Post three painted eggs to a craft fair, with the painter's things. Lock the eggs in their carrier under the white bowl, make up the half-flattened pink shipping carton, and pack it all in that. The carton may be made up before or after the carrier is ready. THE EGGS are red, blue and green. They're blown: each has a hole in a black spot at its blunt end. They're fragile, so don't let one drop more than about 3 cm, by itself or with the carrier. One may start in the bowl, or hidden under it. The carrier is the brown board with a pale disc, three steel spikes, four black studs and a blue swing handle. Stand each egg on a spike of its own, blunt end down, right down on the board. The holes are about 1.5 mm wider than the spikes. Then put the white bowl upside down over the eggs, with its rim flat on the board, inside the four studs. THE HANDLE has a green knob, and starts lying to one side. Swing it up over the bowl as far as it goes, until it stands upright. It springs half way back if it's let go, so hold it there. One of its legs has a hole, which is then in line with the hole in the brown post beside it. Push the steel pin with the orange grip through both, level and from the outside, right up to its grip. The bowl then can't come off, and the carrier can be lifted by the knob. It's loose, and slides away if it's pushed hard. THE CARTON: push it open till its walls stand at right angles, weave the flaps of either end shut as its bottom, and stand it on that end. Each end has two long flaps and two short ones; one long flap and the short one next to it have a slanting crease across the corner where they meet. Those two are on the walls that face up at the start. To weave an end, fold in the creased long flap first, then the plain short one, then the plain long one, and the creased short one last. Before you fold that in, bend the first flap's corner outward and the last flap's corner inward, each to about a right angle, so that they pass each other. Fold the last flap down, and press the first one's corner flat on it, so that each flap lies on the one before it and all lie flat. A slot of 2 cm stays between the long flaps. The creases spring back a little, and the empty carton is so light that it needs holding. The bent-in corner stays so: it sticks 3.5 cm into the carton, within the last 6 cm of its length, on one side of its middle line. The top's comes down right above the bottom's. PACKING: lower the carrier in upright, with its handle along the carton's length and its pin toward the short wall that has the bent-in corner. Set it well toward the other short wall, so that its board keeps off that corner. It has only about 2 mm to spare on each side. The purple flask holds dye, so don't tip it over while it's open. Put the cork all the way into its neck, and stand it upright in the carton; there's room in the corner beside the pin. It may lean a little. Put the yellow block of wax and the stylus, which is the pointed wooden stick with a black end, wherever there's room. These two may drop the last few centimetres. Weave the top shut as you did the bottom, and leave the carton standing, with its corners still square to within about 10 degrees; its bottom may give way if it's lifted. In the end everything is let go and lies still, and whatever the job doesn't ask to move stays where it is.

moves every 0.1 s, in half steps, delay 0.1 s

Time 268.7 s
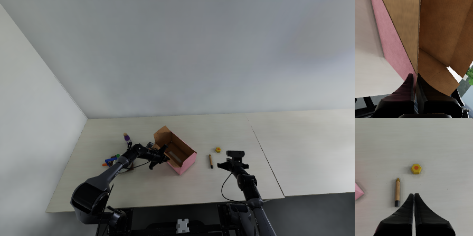C551 R581704338501571571600503496000 L493706336568571521553434553003

L494520489516502483498
L493522491518502483498
L491522490518502483498
L491522490518500483498
